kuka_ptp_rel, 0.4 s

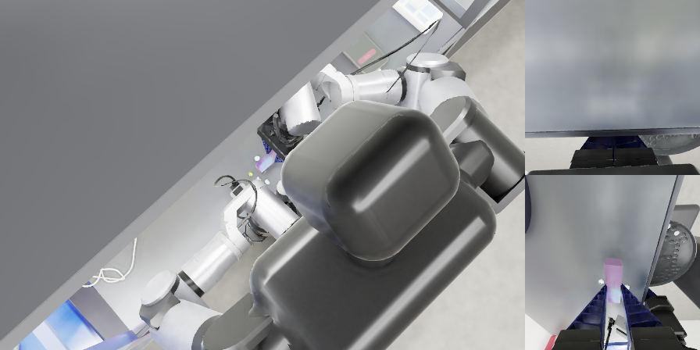R joints -30 -35 41 -116 -45 93 60, 263 -85 51, 0 14 -99, -100 0 0, 25. L joints -38 24 -78 -104 33 86 3, 152 35 -53, 1 1 -100, -1 -100 -1, 2. Camera 75 129 1209, 14 -14 -98, -69 -73 0

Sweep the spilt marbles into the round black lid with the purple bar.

R: PTP_REL {A1 -8.91, A2 6.01, A3 0.71, A4 13.35, A5 -1.82, A6 -1.93, A7 -2.46}
R: GRIP(0.0)
L: PTP_REL {A1 0.94, A2 4.25, A3 0.03, A4 -3.07, A5 0.03, A6 -1.11, A7 0.63}
L: GRIP(0.0)
